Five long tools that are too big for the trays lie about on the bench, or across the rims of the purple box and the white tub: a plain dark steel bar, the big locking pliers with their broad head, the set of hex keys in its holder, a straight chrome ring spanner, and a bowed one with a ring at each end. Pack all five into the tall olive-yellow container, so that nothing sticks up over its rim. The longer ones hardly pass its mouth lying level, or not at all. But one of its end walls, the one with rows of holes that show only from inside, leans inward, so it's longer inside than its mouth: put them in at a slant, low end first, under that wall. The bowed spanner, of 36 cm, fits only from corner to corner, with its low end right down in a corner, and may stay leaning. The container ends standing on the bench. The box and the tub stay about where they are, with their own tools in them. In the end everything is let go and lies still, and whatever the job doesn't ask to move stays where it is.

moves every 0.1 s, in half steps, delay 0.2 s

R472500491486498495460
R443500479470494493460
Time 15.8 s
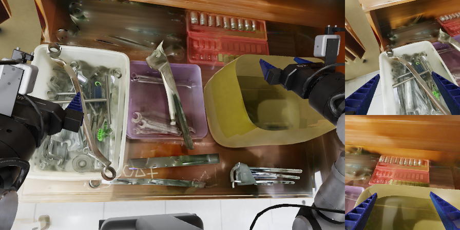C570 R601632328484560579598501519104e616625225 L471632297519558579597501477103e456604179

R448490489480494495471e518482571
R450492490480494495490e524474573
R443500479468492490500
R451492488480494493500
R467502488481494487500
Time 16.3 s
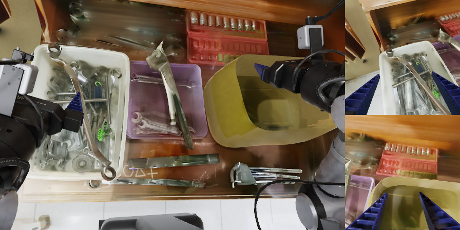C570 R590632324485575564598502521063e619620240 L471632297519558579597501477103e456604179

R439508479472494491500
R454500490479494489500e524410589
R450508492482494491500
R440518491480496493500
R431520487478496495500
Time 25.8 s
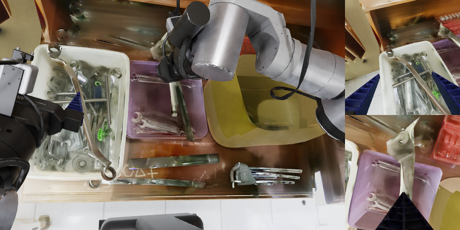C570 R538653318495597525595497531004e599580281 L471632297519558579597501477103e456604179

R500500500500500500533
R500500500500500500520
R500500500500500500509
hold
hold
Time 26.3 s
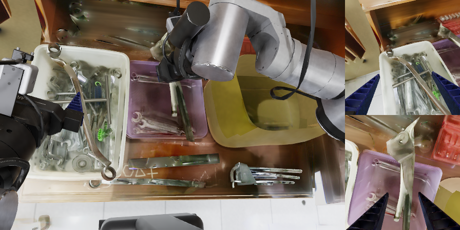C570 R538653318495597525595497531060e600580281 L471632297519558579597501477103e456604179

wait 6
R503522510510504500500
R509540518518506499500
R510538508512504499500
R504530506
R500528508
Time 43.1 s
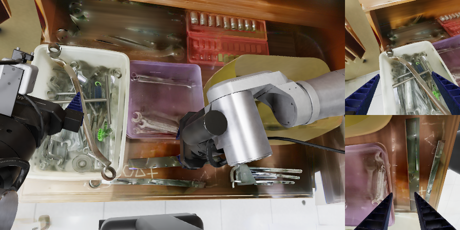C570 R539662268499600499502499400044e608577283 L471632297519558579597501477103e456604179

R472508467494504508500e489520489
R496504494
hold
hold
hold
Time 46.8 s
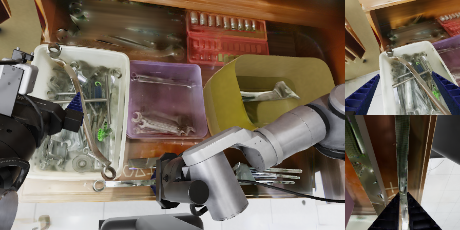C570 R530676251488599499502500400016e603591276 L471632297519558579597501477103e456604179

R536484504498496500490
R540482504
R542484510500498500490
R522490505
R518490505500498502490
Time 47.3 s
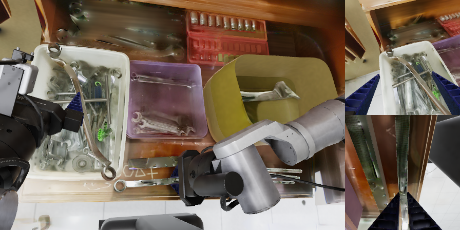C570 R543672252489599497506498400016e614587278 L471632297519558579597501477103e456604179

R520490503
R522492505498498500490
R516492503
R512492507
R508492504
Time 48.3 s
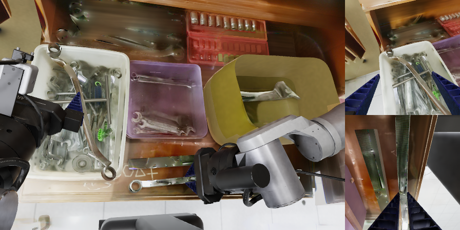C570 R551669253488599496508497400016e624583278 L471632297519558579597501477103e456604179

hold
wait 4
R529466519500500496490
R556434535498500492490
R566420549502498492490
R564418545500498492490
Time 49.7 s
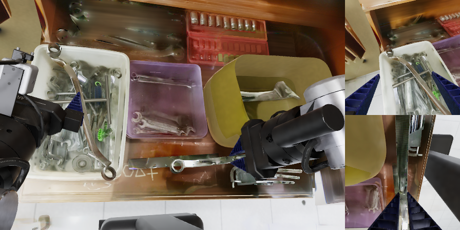C570 R574644265499600493509493401016e642558276 L471632297519558579597501477103e456604179

R550458551504502494490
R550464545502502494490
R531476530
R530482534502502496490
R542478540502500494490
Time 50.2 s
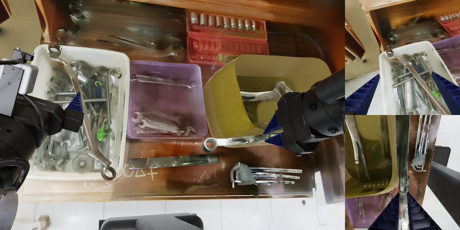C570 R588632277505600495509494401016e651548268 L471632297519558579597501477103e456604179

R551474553504502494490
R530482534
R532484534502502496490
R542482544502500494490
R551478555504502494490
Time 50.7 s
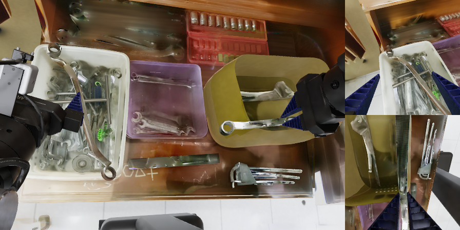C570 R597627285509600496510496401016e654545265 L471632297519558579597501477103e456604179

R532486534
R534486534502502496490
R544482544502500494490
R551478555504502492490
R532486536504502496490
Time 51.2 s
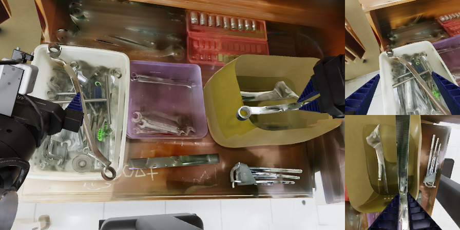C570 R608623295514599498510497401016e656543263 L471632297519558579597501477103e456604179

R534500536504502496490
R546510544504500494490
R550514545502502494490
R525538523
R504564508
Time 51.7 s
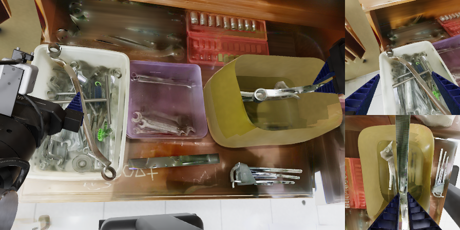C570 R618621306518598502510500401016e656544263 L471632297519558579597501477103e456604179

R496578496
R500546496
R494544496
R488560501
R484572495
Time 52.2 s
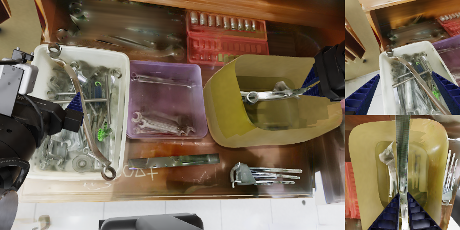C570 R619634308519598502509500400016e656549265 L471632297519558579597501477103e456604179

R488570495
R486570497
R488568495
R488570497498500506490
R488574497497500512490
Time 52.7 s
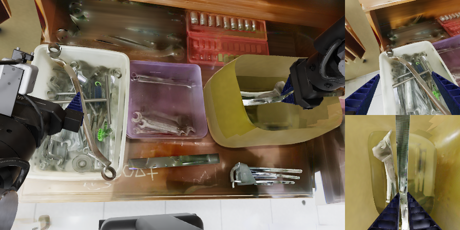C570 R615651308519598502510500400016e653557268 L471632297519558579597501477103e456604179

R496562498497502516490
R498550498497502518490
R502542500499502520490
R502542500499502520490
R502542500497502518490
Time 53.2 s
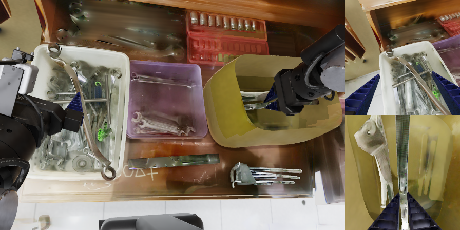C570 R612666308505600501510500401016e653565267 L471632297519558579597501477103e456604179

R500542500497502518490
R498536500499502516490
R500530500499502514490
R498516500500500508514
R502506500500502502513
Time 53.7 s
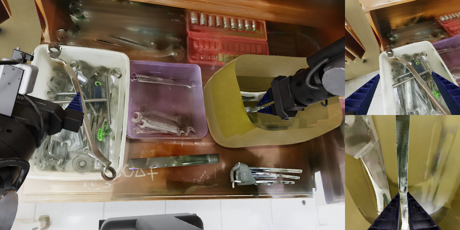C570 R611675307489599499510500400016e656570264 L471632297519558579597501477103e456604179

R500500502500500500511
hold
hold
hold
hold
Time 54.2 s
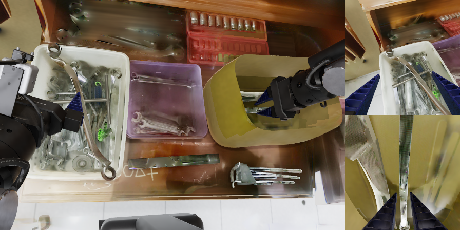C570 R611677308487599499510500400027e656571263 L471632297519558579597501477103e456604179

R500458498
R500414498
R498388506
R498390504
R498392502
R500392502
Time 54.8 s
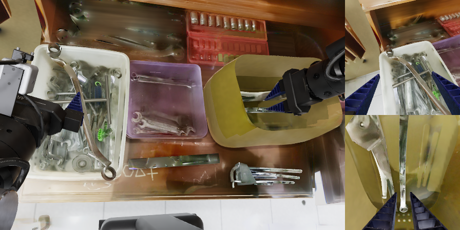C570 R611660307487599498509500400027e659562261 L471632297519558579597501477103e456604179

R498392502
R500392504
R500436504
R500480504
hold
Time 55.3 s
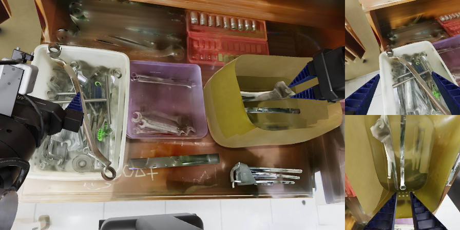C570 R611634307487599499510500400027e662551258 L471632297519558579597501477103e456604179

hold
R477500479500500498524
R454500462500500496524
R442498455500498498515
R461500472
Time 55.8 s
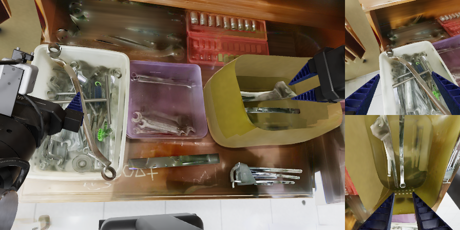C570 R608633305488599499508500400043e662550258 L471632297519558579597501477103e456604179

R463500472
R452500464502500496500
R440500455
R463500472
R463500472500496498500
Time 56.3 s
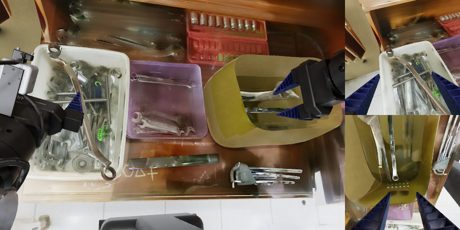C570 R596633296490599499508500400051e660550260 L471632297519558579597501477103e456604179

R452500464
R440500453500498498500
R465500472
R463506474502496498500
R452512468502500496500
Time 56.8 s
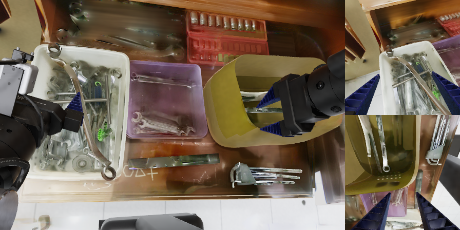C570 R585633287491600499508500400051e655551266 L471632297519558579597501477103e456604179

R440514457
R465508476
R465516478500498498500
R453528474500498496500
R444534465
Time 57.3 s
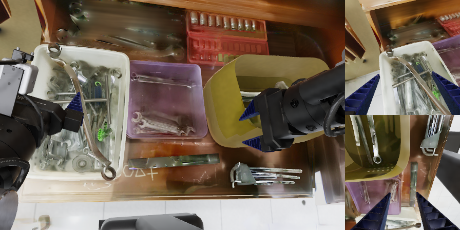C570 R574636279493600499508500400051e647554273 L471632297519558579597501477103e456604179

R467520480
R469526484502500498500
R459540486502502496500
R451550476
R473532489
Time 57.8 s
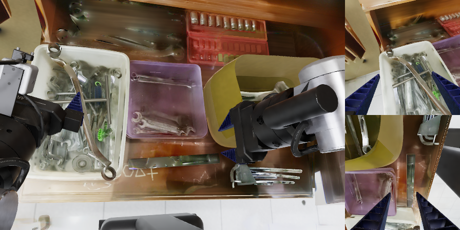C570 R563643273495600500509500400051e635560279 L471632297519558579597501477103e456604179

R473534487500500496500
R461546488
R459552482
R474536491
R478530491498500498500
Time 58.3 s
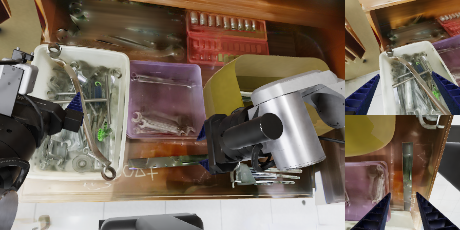C570 R553654269498600500509501400051e622568283 L471632297519558579597501477103e456604179

R476528493
R478528493
R482522495502500498500
R486518495
R488514497
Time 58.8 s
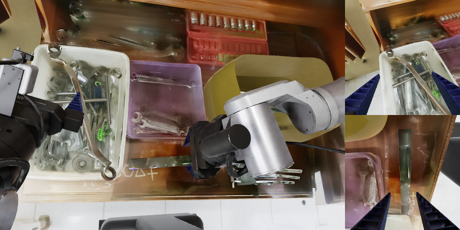C570 R548661267499600500509500400051e615574283 L471632297519558579597501477103e456604179

R490512500
R490510498
R492510498
R492510498
R492510498
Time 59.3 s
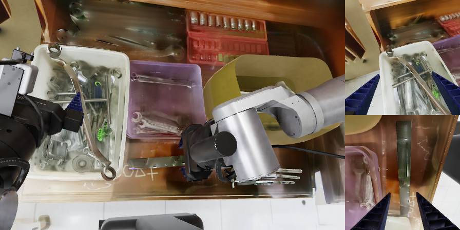C570 R545664266500600500509501400051e611576283 L471632297519558579597501477103e456604179

R494508500
R498504500
hold
hold
hold
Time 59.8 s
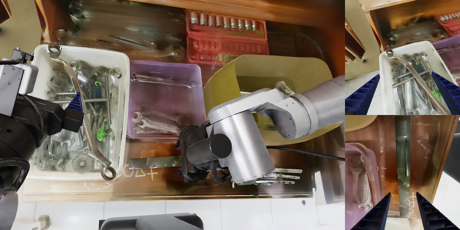C570 R544665266500600500509501400051e610577282 L471632297519558579597501477103e456604179

R500522500
R504538500500502500500
R508542498
R504532500
R502526500
R502522500
R502518500
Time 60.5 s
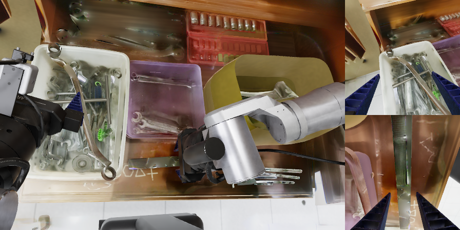C570 R545673266500600501508501400051e610581281 L471632297519558579597501477103e456604179

R502510500
R500508500
R500510500
R500512500
R500512502
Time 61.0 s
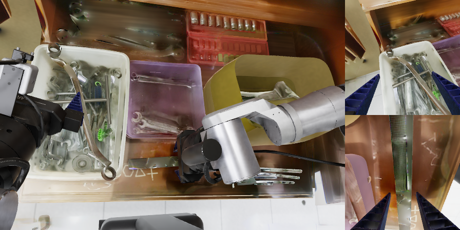C570 R545677265500600500508501400051e610583281 L471632297519558579597501477103e456604179

R500510502
R500506500500500500460
R500502500500500500460
R498502500500500500461
R500500500500500500471
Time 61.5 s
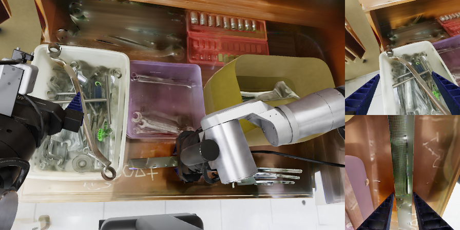C570 R545679265500600500508500400034e610584280 L471632297519558579597501477103e456604179

R500500502500500500471
R500502502500500500471
hold
R500500500
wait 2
R500496500
R500490500
R502482502
R502474504
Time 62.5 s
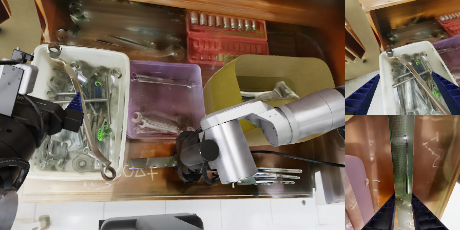C570 R545678265500600500508500400029e610584280 L471632297519558579597501477103e456604179

R506464504
R510458502
R516452503
R520448503
R512466505
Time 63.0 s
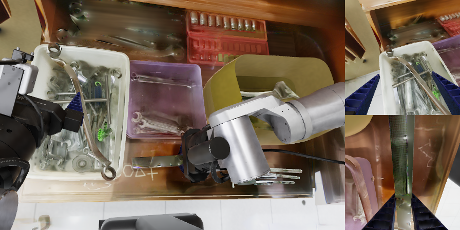C570 R548671265500600500508500400028e612580281 L471632297519558579597501477103e456604179

R502486502
R498496500
R498496502
R498496502
R500496502
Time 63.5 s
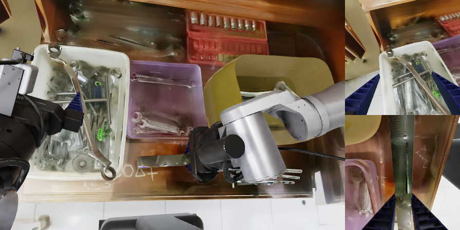C570 R550666266500600500508500400028e616576282 L471632297519558579597501477103e456604179

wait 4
R522460505498502498490
R543422512
R549402518500502500490
R551402515498500498490
R555408521
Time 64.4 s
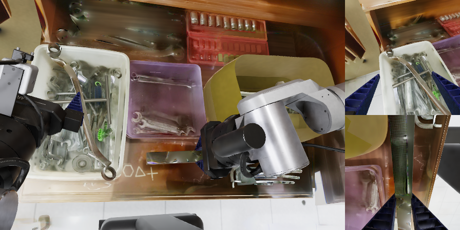C570 R556656267501600499507499400028e621569282 L471632297519558579597501477103e456604179

R559412527500502500490
R570426536500504498490
R578438546
R572464544498502498490
R562482541
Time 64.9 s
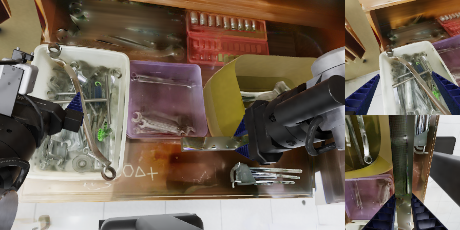C570 R572634273503600497506497400028e638554278 L471632297519558579597501477103e456604179

R560490541498504498490
R537494526
R537498526
R548500534498502500490
R562502545498506498490
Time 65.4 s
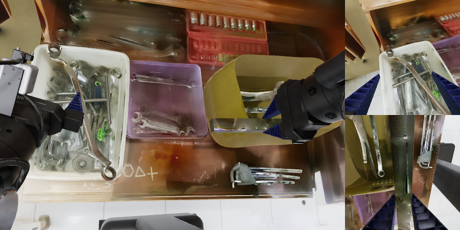C570 R586630282505600496505496400028e650549270 L471632297519558579597501477103e456604179

R537502526
R539502526
R550502535
R562502545498504498490
R537500526
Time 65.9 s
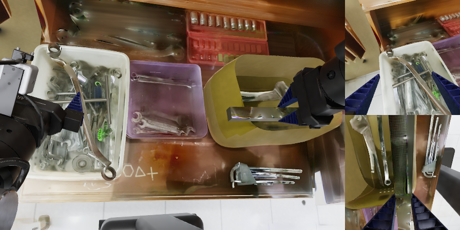C570 R598630290505600495505495400028e655549265 L471632297519558579597501477103e456604179

R539506526
R550512533498502500490
R564516541498506498490
R545540526496506498490
R529564513494504500490
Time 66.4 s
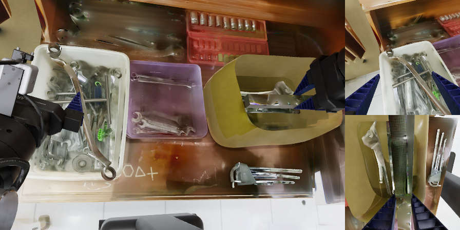C570 R610631299506600494504494400028e658549262 L471632297519558579597501477103e456604179

R516566503494502502490
R512566499496502502490
R504572494496502502490
R502570490494502500490
R502568492494500500490
